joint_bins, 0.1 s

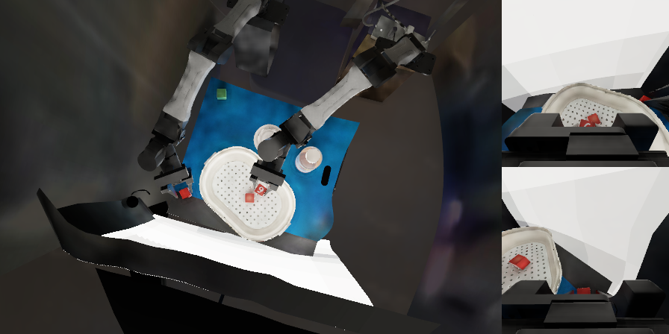R joints -9 152 134 -21 -41 -30, 653 -261 38, 68 56 -48, 64 -77 1, 45. L joints -33 137 113 -8 -26 -15, 571 -39 85, 88 -5 -47, -5 -100 1, 29. Camera 660 -36 1505, -10 -4 -99, -34 94 0

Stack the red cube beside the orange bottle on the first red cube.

128 128 129 128 128 128 159 128 128 127 128 128 128 17
